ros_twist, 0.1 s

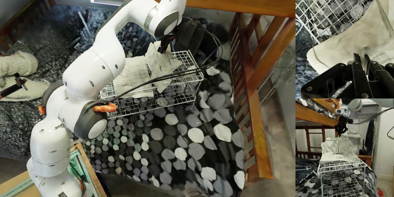R 656 245 530, 10 24 -97, -82 -53 -21, 9. Camera 203 -330 1146, 31 50 -81, 85 -53 0

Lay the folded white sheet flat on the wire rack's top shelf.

twist: {linear: {x: 0.058, y: -0.015, z: -0.103}, angular: {x: 0.02, y: 0.09, z: -0.03}}
gripper: {position: 0.000}
